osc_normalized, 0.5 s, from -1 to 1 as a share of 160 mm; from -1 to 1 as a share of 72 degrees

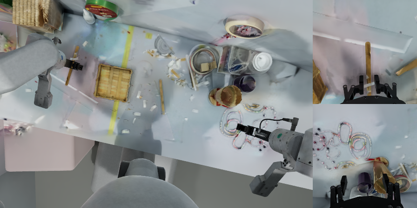R 245 -285 195, -2 -1 -100, 7 100 -2, 70. L 335 319 22, 1 0 -100, 10 99 0, 22. Camera 300 60 848, -5 -8 -100, 20 -98 6

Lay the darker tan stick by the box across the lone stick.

[0.000, 0.000, 0.000, 0.000, 0.000, 0.000, -1.00, -0.001, 0.000, -0.016, 0.000, 0.000, 0.000, 0.40]
